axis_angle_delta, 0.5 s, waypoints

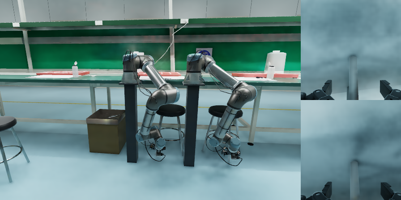R 44 -631 78, 63 -13 -76, 16 99 -4, 88. L 90 37 78, 76 17 -63, -10 98 14, 88. Camera -1438 -62 949, 97 10 -24, 11 -99 0

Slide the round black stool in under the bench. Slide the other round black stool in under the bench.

right position: -1.0 0.1 0.6; rotation: 0.02 0.73 0.68 0.6
left position: -1.0 0.1 0.6; rotation: 0.65 0.75 0.13 1.1; gripper: 8.7
